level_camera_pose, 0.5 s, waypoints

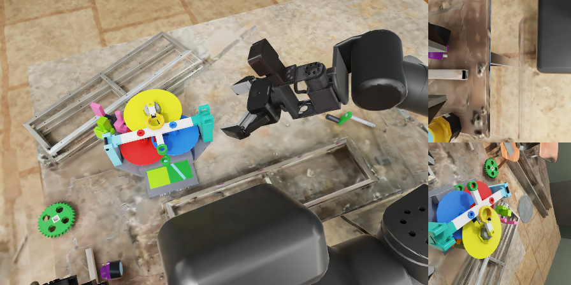R 24 550 412, -80 57 18, 21 0 98, 104. L -288 813 80, -10 97 24, -93 -1 -37, 52. Camera 877, 0 86 52, 100 0 0
R506638353420557518521500598104 L428703270490597524407499463052

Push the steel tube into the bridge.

R506638353420557518521500598105 L427710271489596525407499464027
